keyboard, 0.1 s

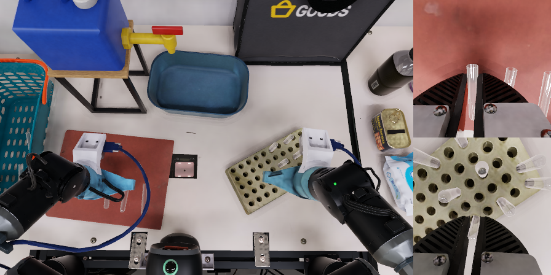R 198 639 88, 1 98 20, 99 1 -11, 9. L -228 677 76, -1 100 6, 100 1 -4, 9. Camera 849, 0 96 28, 100 0 0

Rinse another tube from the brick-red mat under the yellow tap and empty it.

R> x9 L> d10 r14 w10 i5 l1 x9
